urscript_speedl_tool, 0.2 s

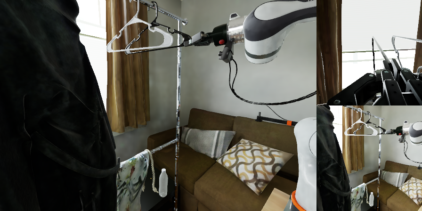R 133 -164 647, -84 7 54, -54 0 -84, 9. Camera 819, 0 18 98, 100 1 0

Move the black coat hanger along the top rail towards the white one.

speedl(in_tool([0.000, 0.000, 0.000, 0.00, 0.02, 0.04]), a=5)
rq_move(109)
